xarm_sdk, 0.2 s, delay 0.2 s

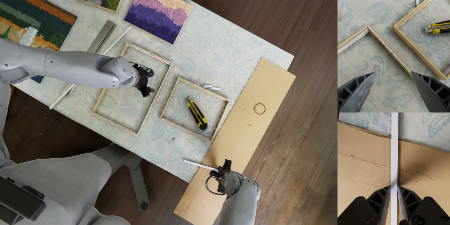R 238 -496 18, -2 9 -100, 97 23 0, 9. L 434 -25 84, 23 -31 -92, -62 -78 11, 64. Camera 323 -180 960, 5 2 -100, 48 -87 0
right.set_servo_cartesian([238.0, -495.7, 18.4, -179.8, -5.2, 103.1])
right.set_gripper_position(97)
left.set_servo_cartesian([434.3, -25.2, 84.4, 173.5, -21.7, -36.3])
left.set_gripper_position(659)

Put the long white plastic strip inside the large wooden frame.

right.set_servo_cartesian([241.3, -485.6, 56.9, -179.5, -5.2, 98.7])
right.set_gripper_position(0)
left.set_servo_cartesian([433.5, 2.3, 82.8, 173.3, -19.9, -33.5])
left.set_gripper_position(660)
